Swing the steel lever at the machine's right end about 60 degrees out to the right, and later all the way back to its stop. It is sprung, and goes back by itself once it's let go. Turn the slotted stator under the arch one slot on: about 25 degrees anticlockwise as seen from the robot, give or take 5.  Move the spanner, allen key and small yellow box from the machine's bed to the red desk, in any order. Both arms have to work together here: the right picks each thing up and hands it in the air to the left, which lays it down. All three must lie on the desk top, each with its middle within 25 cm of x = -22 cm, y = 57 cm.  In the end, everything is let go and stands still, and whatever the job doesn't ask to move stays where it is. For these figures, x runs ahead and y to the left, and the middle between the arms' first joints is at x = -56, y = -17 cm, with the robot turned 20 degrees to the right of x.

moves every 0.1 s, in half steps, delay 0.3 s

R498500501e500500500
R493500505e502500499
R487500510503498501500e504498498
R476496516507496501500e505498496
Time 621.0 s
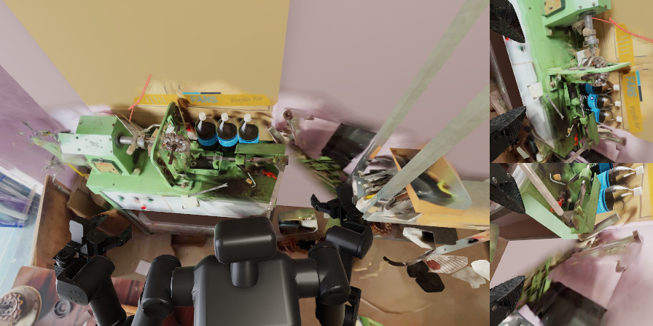C561 R575791379476558578595500530095e570781260 L385758339529557577594500465095e402770243

R473500518507496501500e505498496
R466502518505496502500e507498497
R459500521506496504500e510496498
R453496523507496506500e512496497
R449496523507498508500e513494495
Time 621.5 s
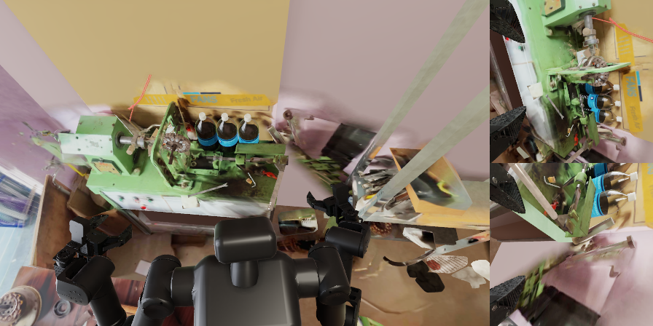C561 R569790384473553580595500532095e571781259 L385758339529557577594500465095e402770243

R445494520508498510500e512494493
R444494516507500512500e513494490
R443494514506502515500e514494492
R444494510503504518500e514494492
R446496505500506522500e514492492
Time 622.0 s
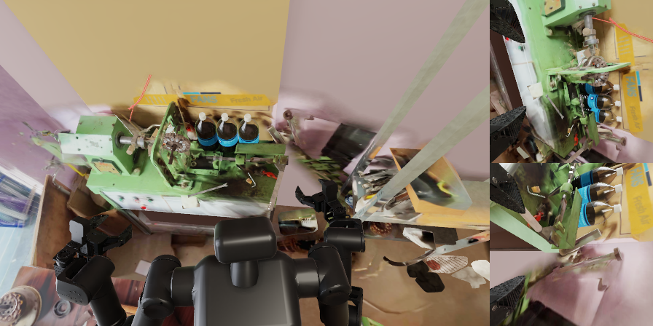C561 R556787390468544584594505533095e573780259 L385758339529557577594500465095e402770243

R451496501498508522500e514492492
R455504495494510522500e516492491
R459508489490512523500e516492491
R464514485486512523500e514492492
R470522480481514523500e514492492
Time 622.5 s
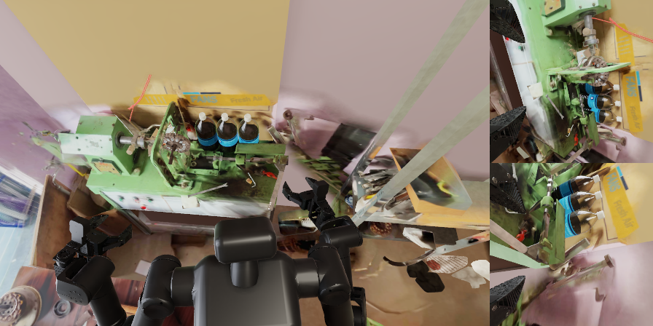C561 R542785391466537587593526525095e577778257 L385758339529557577594500465095e402770243

R475528476477514524500e514492492
R476536469474514521500e514492492
R481540464471514518500e512492493
R479542459471512518500e512492493
R483542457470510516500e512492493
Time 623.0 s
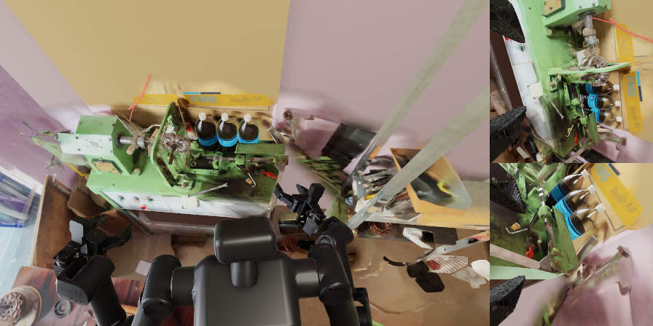C561 R535790386469545584588546508095e580776255 L385758339529557577594500465095e402770243

R483546453468508513500e511494495
R488540455471508509500e509494496
R489538457473506509500e507494497
R491534461477504507500e507496497
R493526466481502506500e506496498
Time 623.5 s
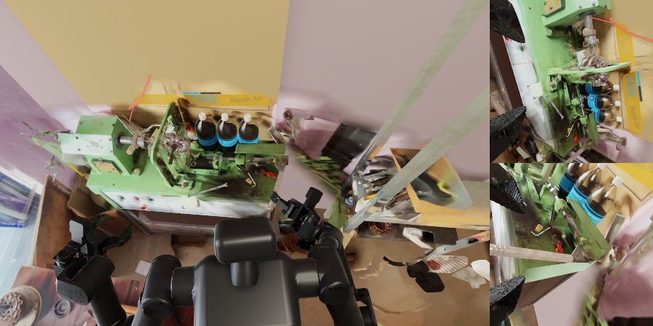C561 R531801374469563571580557484095e583775254 L385758339529557577594500465095e402770243

R494520474484502504500e504498498
R498512486492502501500e503498501
R498506494e502500499
R498502496
hold
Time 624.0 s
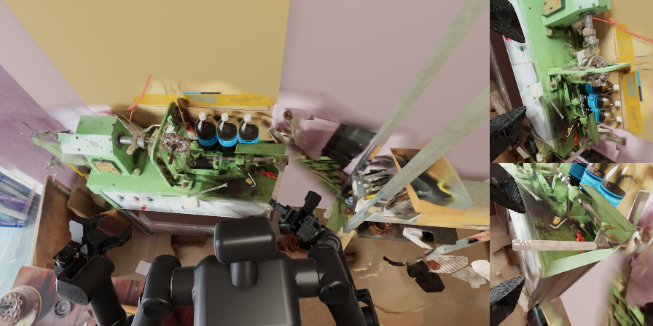C561 R529805368468571563578558475095e584774253 L385758339529557577594500465095e402770243

hold
hold
R493518516500500500474 L506504509503500507500
R484536530500500500474 L512508519506502515500
R478544541498500501460 L523512530510504524491
R474544547499500503460e493518546 L528514536513502532491e546512475
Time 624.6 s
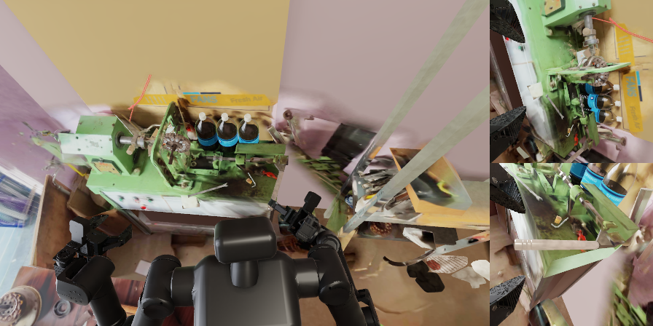C561 R529807368469571563578557475092e583775255 L385758339527557578594502466095e404771243

R480532541501500502470e501512539 L536518541514504535485e556508462
R486524525502498499483 L541524542513506538489
R493510514502500499474 L545526547515506542486
R498502505500500500479 L550528549515506542490
R499498503501500502484 L552530548515506542486
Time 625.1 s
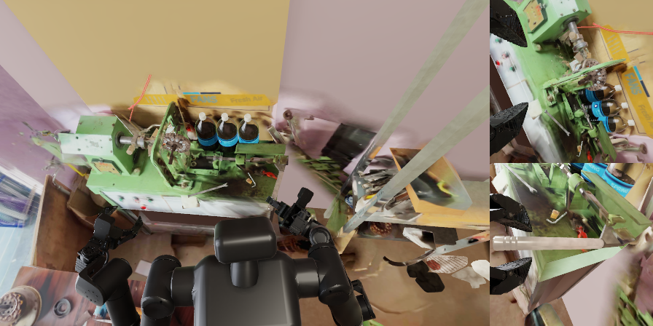C561 R524817377469571563578557475037e582778261 L391761351509552585586539467080e414772236

R501500502500500500494 L552532548514508540489e496452437
R514500498500492500495e534486510 L554536547512508540486e468448448
R526500494500486500495e557476512 L553540545511508543490
R547502489501474497495 L558538548512508540486
R562502488501466497505 L554536549512508540490
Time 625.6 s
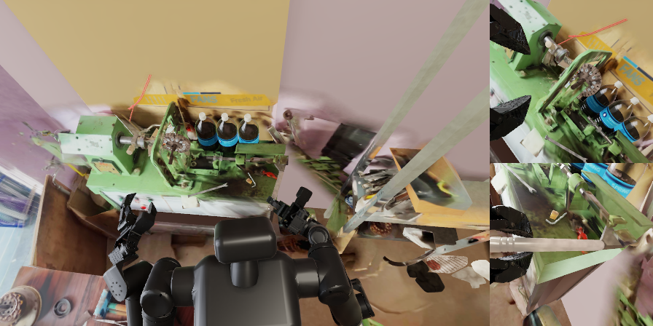C561 R525817377466571562578558477024e587775264 L399765364492538592561575475062e419768227

R574502492500464496500 L555534551514508540485
R576502495500464496500 L552532554515506542489
R575502500498464496500 L547532557515506542487
R575502504498464496500 L542532556515506542491
R575502510500466496500 L529534555515506542491
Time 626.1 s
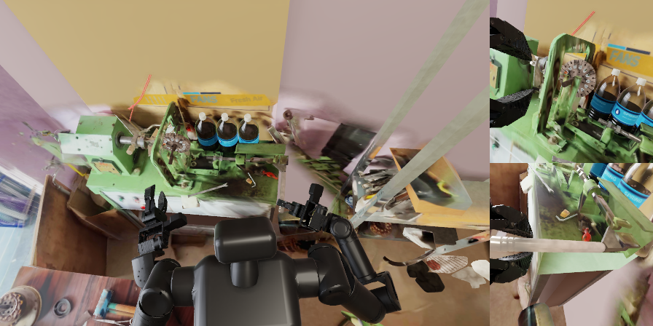C561 R538817374448570549581559502024e605763271 L410771377484519597525596485043e412768230

R578502516500466496500 L523534556516506539495
R575502521500464496500 L510532550514504533500
R575502526500466496500 L505532545509504529500
R574502533502466495500 L501524534507502523500
R573502537502466495500 L498518527507502517500
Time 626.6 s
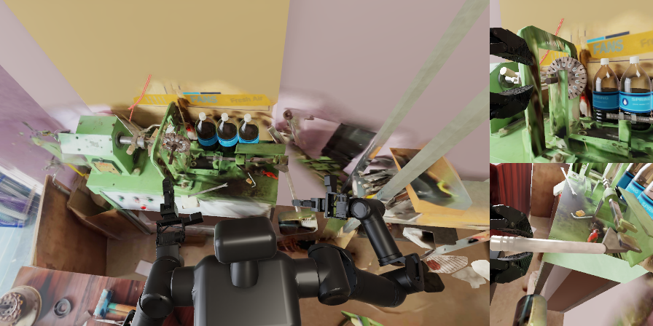C561 R553817375434569528575560529025e616750286 L415779390484500599491600498034e411774241

R572502544501466493500 L500508515503500507500
R569502548501468493500 L500504506
R555502545504476494500
R540502540504482494500
R521502524501492497500
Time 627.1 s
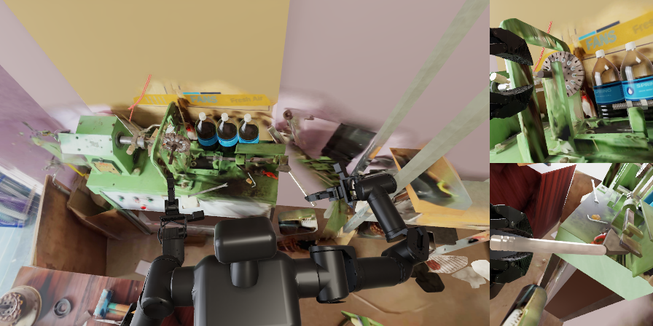C561 R568817381429570506562559551025e618742302 L415782394485495599481598502034e411777246

R509502516
R501502508
R500502506
R500502506
R500502506
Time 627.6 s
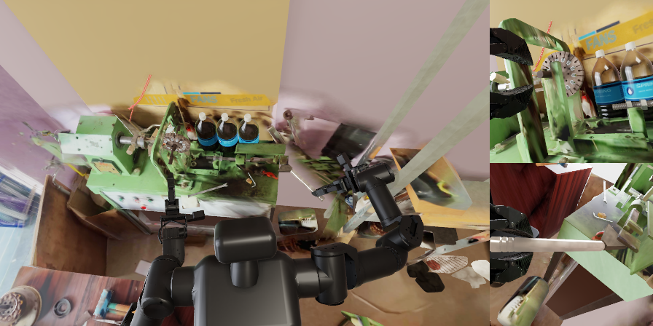C561 R572817384429571502560558555024e616741309 L415782394485495599481598502034e411777249

R500502506
R500502506
R500502506
R500502506
R500502506
R500502506
R500502506
R500502506 L497498525
R500502506 L493496552
R500502506 L492490570
R500502506 L492488577
R500502506 L492490561
R500502506 L494492543
R500502506 L497498520500502500466
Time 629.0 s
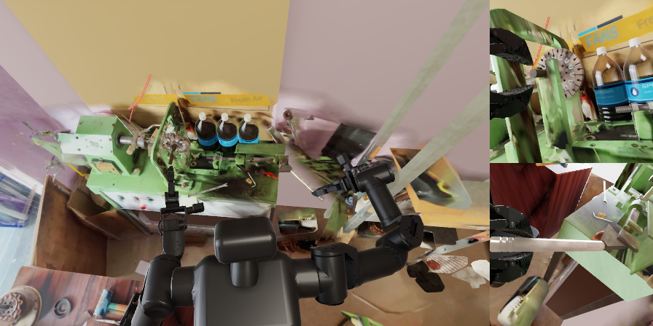C561 R572817384429571502560558555024e616741309 L413781406485496599481598501034e411780256

R500502506 L500500506500502500466
R500502506 L500500500500500500475
R500502506 L498500501500500500485
R500502506 L498500501500500500485
R500502506 L498500501500500500485
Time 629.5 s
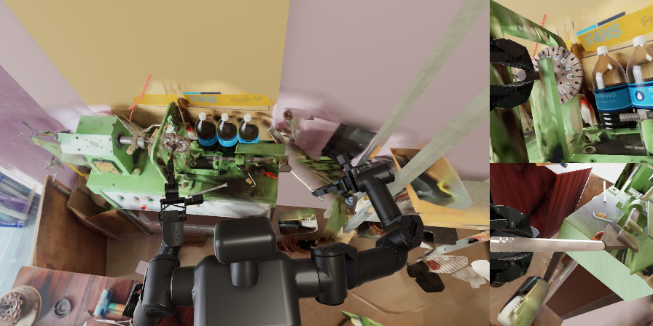C561 R572817384429571502560558555024e616741309 L413780411485495599481598502016e411781262

R500502506 L498500501500500494490
R500502506 L498500501498500490490
R500502506 L497500499499500481490
R500502506 L497500499498500475490
R500502506 L497500499498500473490
R500502506 L497500499496500474490
R500502506 L497500499496498474490
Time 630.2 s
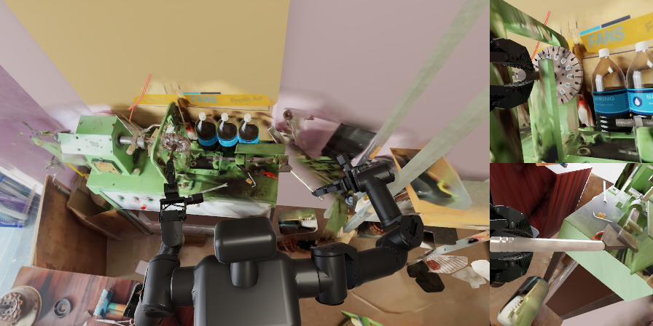C561 R572817384429571502560558555024e616741309 L413780411485498599494600501016e412782262

R500502506 L497500499498498473490
R500502506 L497500499498500473490
R500502506 L497500499498500473490
R500502506 L497500499498500479490
R500502506 L497500499498500486490e490498502
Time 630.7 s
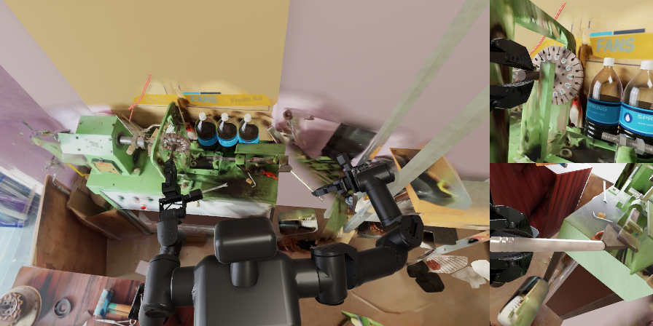C561 R572817384429571502560558555024e616741309 L413780411485505599520598498016e415783262

R500502506 L497500499499500492490e486496502
R500502506
R500502506
R500502506
R500502506
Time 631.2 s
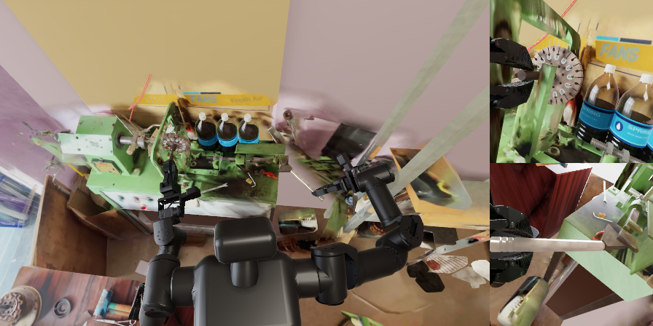C561 R572817384429571502560558555024e616741308 L413781411486507599529596497016e416783262

R500502506
R500502506
R500502506
R500502506
R500502506
R500502506
R500502506
R500502506
R488502498502508499500 L498500501500498500517
R479502491502516499500 L498500501500498500517
R464500476502524499500 L505498470500500500515
R453502469502532499500 L512496439500502500507
R448502467502534499500 L516498401498502494500
R446502468500536500500 L521498377495504487500
R443502471501536502500 L525502401488510464500e490454401
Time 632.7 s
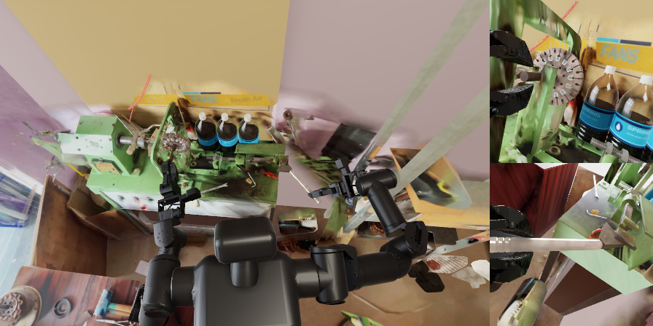C561 R565817381431571515569557544024e618742299 L413780406486507599530596498031e416781256

R442502474499536503500 L526504436483514447500e487464436
R437504478499536503500 L520494458482516445500
R437504482499536503500 L518494465483516442500
R435504488499538503500 L512492467484514444500
R434504492499538503500 L513494469484514444500
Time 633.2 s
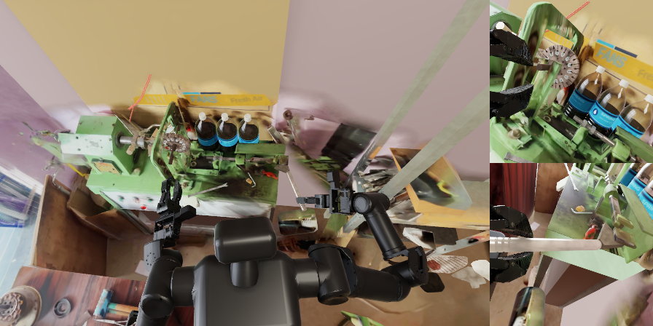C561 R549816376442572539581556517024e613754280 L421780385504523597564574480032e416774237

R434504497499538503500 L511494469483514442500e501496493
R435504498499536503500 L511494469482514440500e495496498
R435504505501536502500 L511494469484516444500
R435504509499536503500 L510496470483514442500
R445504509499530503500 L508496473483514442500
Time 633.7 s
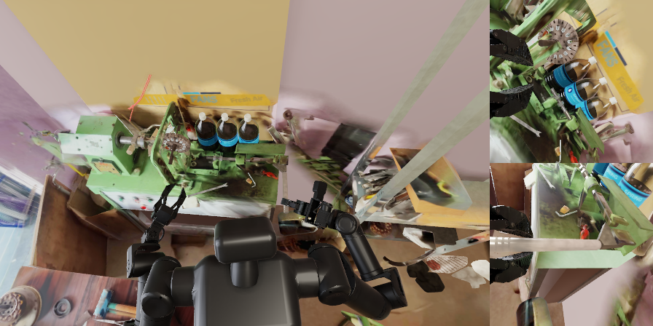C561 R535816376456571555582557492024e600767269 L427780377531529591587530461032e418774234

R457504506499522503500 L509494475483514442500e487502512
R475504502498510501518 L511496474482514440500e478498509
R488504498498502501518 L510502472481514443500
R507482484500500500515 L512500471481514443500
R516462470500500500506 L513498473480514441500
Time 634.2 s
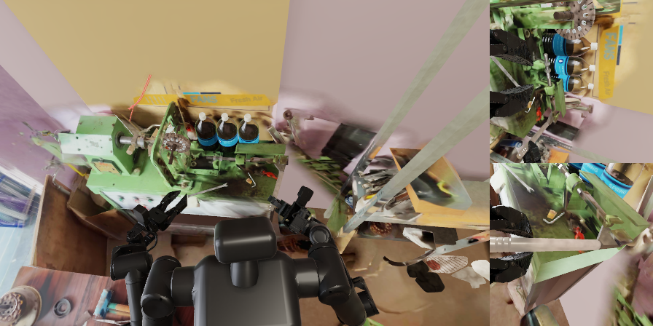C561 R524817378469571563578557474030e585777263 L434779368560516578578469446032e418775237

R503440490503488490500 L513498473482514440500e486502512
R484428519503474480500 L513498473482516440500e484498509
R461422570510462472500 L516506470480518441500
R449430598513458469500 L517502474480516439500
R445464604512454465500 L516502476481514443500
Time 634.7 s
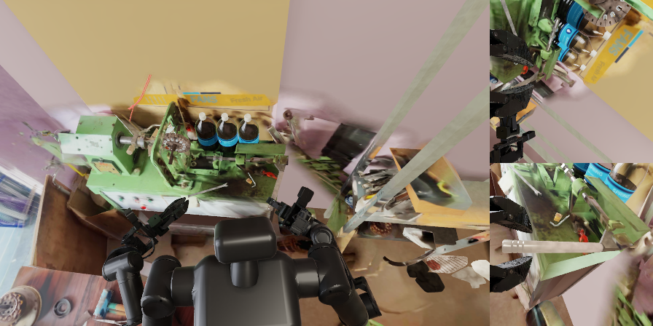C561 R522807376468575558585549483040e587775275 L439778360574491567540426446032e417776241

R443488603514452464500 L515502479483512448500e493500505
R446518595511454463500 L511502485488510464500e487494499
R446528591511454463500 L508510488491506478500
R450528579508458467500 L504504494495502489500
R453522571508462471500
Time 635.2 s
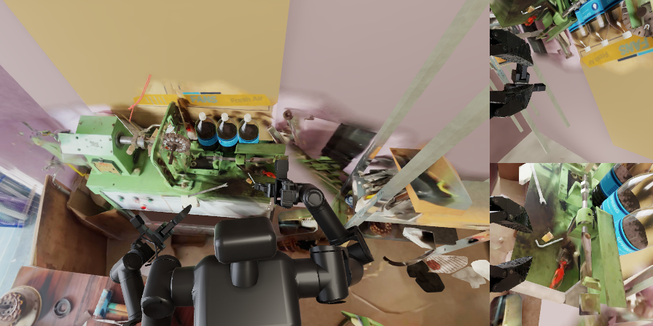C561 R511805395470580552595523520040e586771309 L442778355573469561500411454032e416777242

R465512551505474481500 Le483490494
R475504534504484488500 Le480488493
R488500518502492495500 L501506497
R493498505e503486512
Re505492507
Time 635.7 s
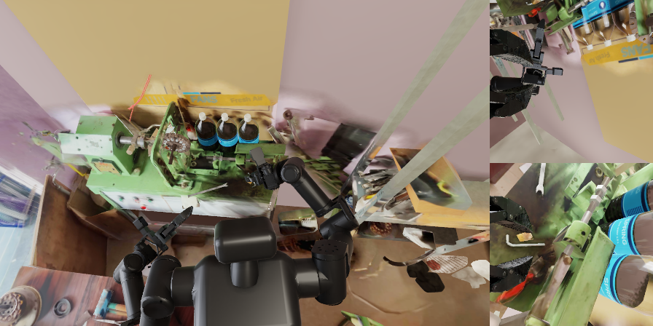C561 R502812409474584548588501547040e577762330 L443778354572466561495411456032e414776242

hold
R502498504
R502498504
R502498504
hold
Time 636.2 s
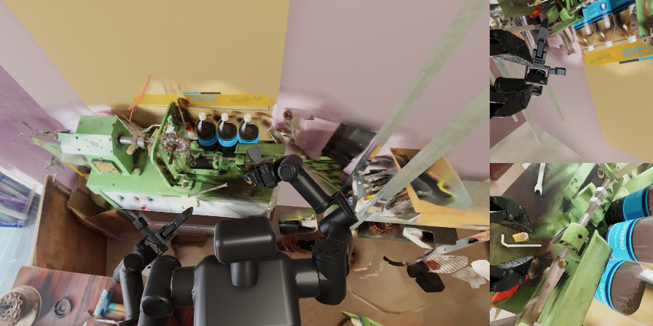C561 R501812410474584548588500548040e576760332 L443778354572467561496410456032e413775241

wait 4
R495524509500500500484
R490550517500498500484
R486564514499498498478
R486562514499498498486
R489546509498500501491
R493530503
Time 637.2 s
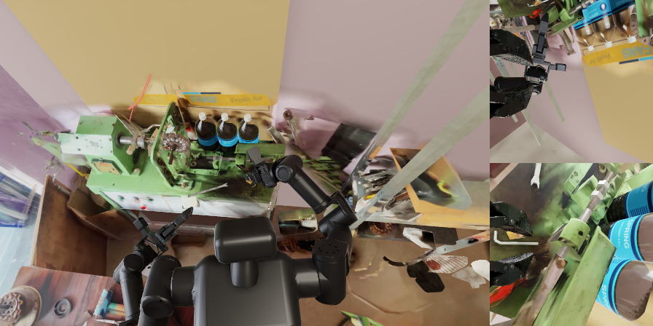C561 R500820413474584548587499549024e575760332 L443778354572467561496410456032e413775241

R492512501
R493506499
R496506495500498500483
R498506494500498500483
R497506493498500501489
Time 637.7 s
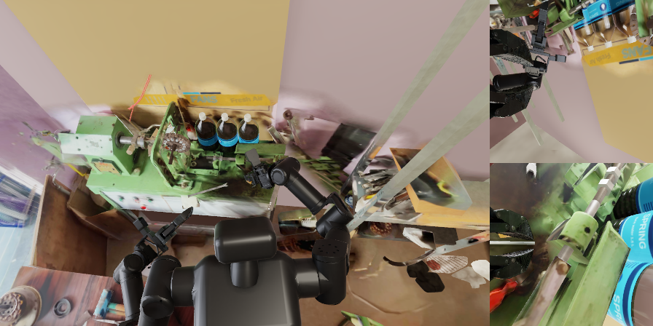C561 R499826415474584548587500549013e573761332 L443778354572467561496410456032e413775241

R497506493498500501495
R497506493498500501495
R497506493498500501495
R497506493
R497506493
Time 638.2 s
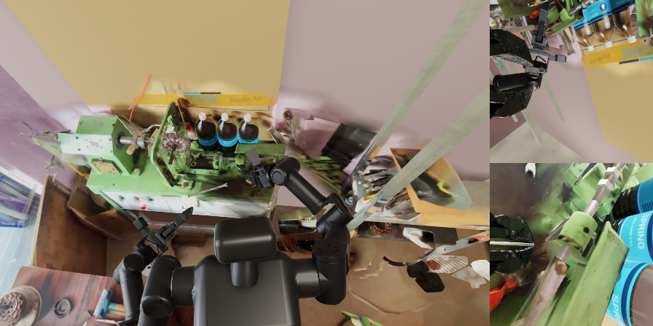C561 R499826415473583548587500548005e574761332 L443778354572467561496410456032e413775241

R501482487
R503460481
R500418483500498506495
R495390478500498511495
R466394464498498531495
R437410450494496550495
R427430437491494558495
R422434436490494560495
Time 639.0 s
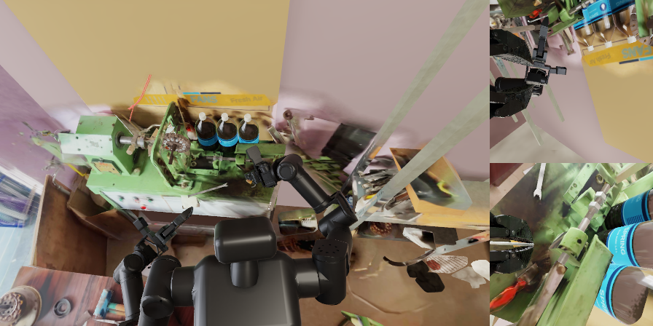C561 R493805406459580544585516551005e577762329 L443778354572467561496410456032e413775241

R422436435488494561495
R421436433487494559495
R421436433487494559495
R416434431488494561495
R418436432488494561495
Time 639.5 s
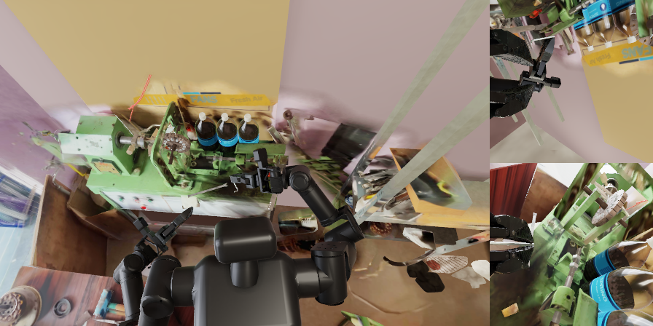C561 R474789392423554535564557552005e580769318 L443778354572467561496410456032e413775241

R418436430488492561495
R426448439489494554495
R432460443489494548495
R450484458491496536495
R467506472494498522495
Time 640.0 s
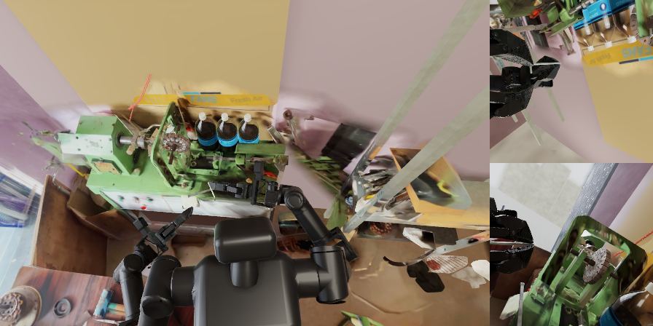C561 R452771374403506525517586547005e574779302 L443778354572467561496410456032e413775241

R485508489497500510495e504500494
R495502498e511496506
hold
R502498504
R501496502
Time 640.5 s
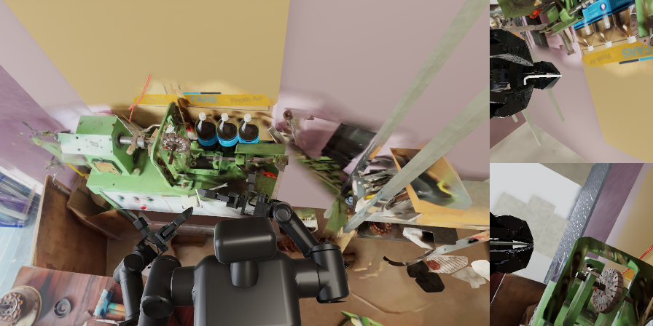C561 R446771369403493524504590544005e569782296 L443778354572467561496410456032e413776241

R502496504
R501496502
R501496502
R501496502
R501496502
R501496502
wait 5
L513494512
L526488522
L537478528
L539478532
L532480526e495504515
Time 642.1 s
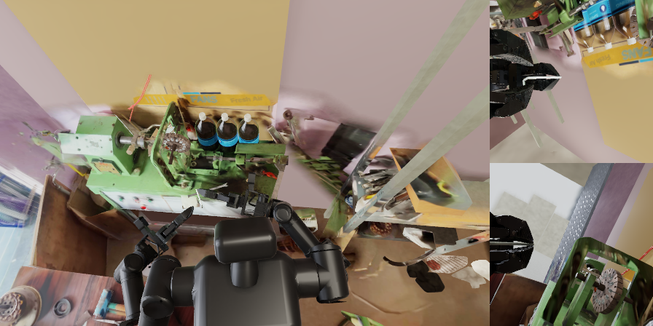C561 R447771369403493524504589545005e570782296 L445778356572467561496410457032e413776242

L522484517e487498510
L513496506501502502468
L504498500500502500468
L501498502502500499477
L501498502502500499494
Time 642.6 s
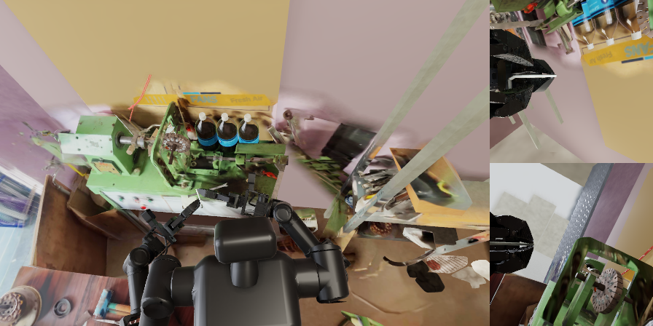C561 R447771369403493524504589545005e570782296 L451774361572467561496410456015e414778245

L501498502500500500495
L500498500500500500495
hold
hold
hold
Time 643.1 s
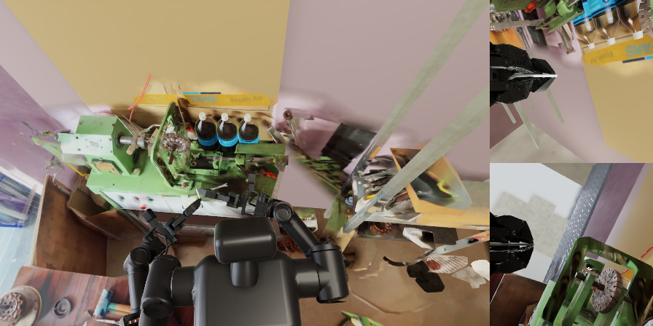C561 R447771369403493524504589545005e570782296 L452774361572467561495410456006e414778245

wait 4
R500500500498500501520
R500500500498500501520
R498502501500500500517
R498504501499500498507
hold
hold
hold
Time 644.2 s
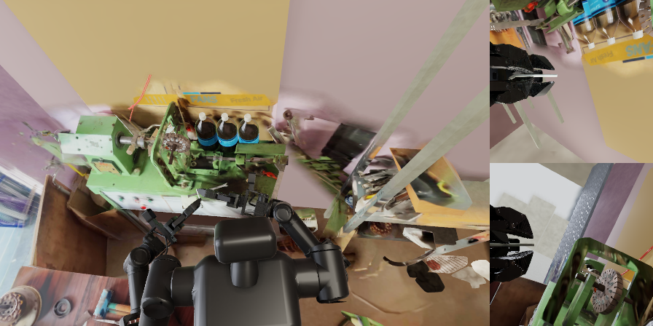C561 R446770369403493524504590544023e570782296 L452774361572466561495410456006e414778245

hold
R532502494
R564506487
R593526506506502478500 L478510483
R605544524511500457500 L455522464
R603542553518500443507 L417544454485490510495e464458448
